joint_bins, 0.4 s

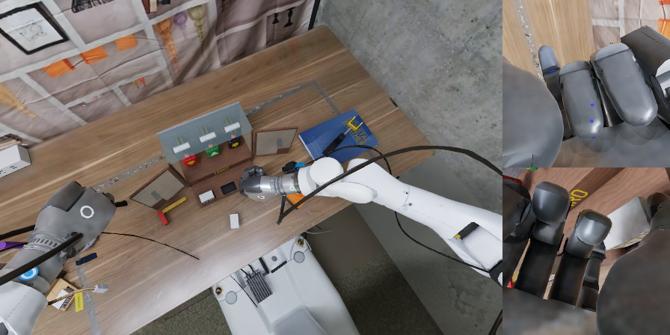R joints -35 -48 -37 -109 -129 41 -16, 550 -94 51, 80 -5 -59, -5 -100 1, 42, tips -52 -134 240, -51 -189 240, -11 -127 172, 11 -127 167, 23 -134 139. L joints 16 69 24 -119 48 -40 -45, 564 272 304, 51 57 -64, 74 -67 -1, 41, tips -75 139 221, -75 192 222, -32 148 128, -13 151 125, 2 166 111. Camera 351 12 776, 29 -16 -94, -47 -88 0

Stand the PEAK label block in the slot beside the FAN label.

137 148 122 124 130 144 147 0 128 128 128 128 128 128 128 128 128 128 128 128 128 128 128 128 128 128 128 128 128 128 120 128 128 128 128 128 128 128 128 128 128 128 128 128 128 128
